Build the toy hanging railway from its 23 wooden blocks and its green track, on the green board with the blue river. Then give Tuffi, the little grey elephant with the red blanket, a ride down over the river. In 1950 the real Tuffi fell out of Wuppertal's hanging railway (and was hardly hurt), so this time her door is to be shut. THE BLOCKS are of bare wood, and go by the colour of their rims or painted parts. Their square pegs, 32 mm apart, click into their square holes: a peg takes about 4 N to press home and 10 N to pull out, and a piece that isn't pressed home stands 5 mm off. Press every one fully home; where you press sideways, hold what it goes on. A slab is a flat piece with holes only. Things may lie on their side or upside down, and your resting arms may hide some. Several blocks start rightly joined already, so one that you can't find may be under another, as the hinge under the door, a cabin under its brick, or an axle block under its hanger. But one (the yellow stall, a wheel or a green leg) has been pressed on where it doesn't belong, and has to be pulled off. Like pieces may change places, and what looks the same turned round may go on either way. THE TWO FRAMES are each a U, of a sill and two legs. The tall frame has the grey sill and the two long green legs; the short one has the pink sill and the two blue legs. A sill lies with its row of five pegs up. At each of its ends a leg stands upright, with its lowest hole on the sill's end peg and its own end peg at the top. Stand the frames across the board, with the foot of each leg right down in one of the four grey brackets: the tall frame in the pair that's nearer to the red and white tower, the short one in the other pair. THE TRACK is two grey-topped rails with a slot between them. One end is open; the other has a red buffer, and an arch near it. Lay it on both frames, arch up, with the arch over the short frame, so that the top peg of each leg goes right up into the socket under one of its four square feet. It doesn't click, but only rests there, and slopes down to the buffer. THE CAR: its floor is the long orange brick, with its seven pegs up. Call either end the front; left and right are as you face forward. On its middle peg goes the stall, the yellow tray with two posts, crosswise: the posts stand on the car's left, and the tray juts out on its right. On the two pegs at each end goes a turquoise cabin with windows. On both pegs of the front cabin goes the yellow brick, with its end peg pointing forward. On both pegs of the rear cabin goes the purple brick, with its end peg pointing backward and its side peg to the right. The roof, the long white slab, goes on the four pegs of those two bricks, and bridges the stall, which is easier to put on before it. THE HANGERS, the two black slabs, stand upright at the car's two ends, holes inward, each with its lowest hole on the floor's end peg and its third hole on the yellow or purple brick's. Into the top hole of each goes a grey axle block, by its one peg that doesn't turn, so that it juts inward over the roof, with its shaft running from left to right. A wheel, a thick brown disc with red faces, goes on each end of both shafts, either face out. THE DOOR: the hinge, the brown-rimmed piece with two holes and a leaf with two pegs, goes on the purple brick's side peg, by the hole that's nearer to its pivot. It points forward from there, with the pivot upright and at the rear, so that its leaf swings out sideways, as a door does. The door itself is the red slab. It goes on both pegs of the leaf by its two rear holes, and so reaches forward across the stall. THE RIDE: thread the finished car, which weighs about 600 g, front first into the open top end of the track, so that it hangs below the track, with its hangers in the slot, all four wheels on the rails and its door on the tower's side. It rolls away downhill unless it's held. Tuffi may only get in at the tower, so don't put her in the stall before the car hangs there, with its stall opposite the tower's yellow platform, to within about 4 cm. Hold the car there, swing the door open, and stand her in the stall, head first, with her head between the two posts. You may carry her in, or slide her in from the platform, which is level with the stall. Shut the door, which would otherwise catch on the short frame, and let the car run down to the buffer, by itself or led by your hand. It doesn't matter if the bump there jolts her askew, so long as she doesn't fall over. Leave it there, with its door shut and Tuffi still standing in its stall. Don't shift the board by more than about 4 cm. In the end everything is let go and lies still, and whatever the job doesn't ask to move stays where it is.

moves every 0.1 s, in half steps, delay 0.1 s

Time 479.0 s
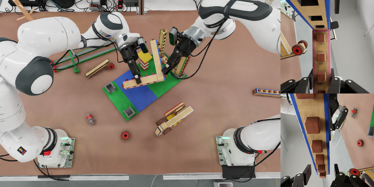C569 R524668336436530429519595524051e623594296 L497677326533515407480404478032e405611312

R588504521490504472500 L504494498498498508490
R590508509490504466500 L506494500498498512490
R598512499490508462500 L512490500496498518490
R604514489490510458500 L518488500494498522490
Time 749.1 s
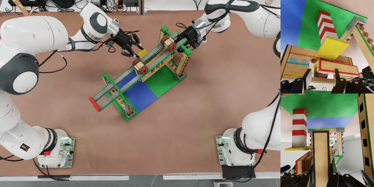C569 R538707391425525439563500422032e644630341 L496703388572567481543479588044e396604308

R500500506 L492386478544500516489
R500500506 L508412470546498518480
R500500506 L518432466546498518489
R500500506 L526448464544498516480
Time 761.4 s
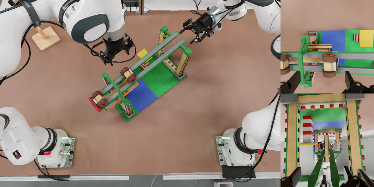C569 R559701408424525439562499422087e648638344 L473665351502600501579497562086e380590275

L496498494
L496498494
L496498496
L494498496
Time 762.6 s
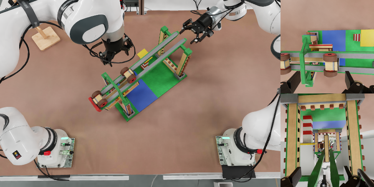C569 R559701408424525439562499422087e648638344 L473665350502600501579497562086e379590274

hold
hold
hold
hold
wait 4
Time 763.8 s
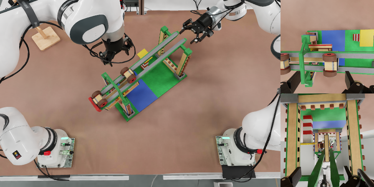C569 R559700408424525440562499422087e648638344 L473665350503600502579497562086e379590274

hold
hold
hold
hold
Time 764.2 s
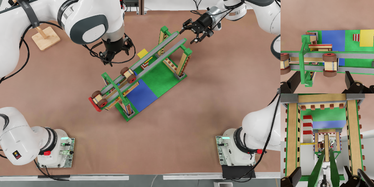C569 R559700408424525440562499422087e648638344 L473665350503600502579497562086e379590274

hold
hold
hold
hold
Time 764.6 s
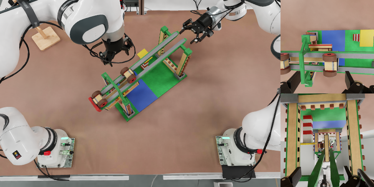C569 R559700408424525440562499422087e648638344 L473665350503600502579497562086e379590274

done
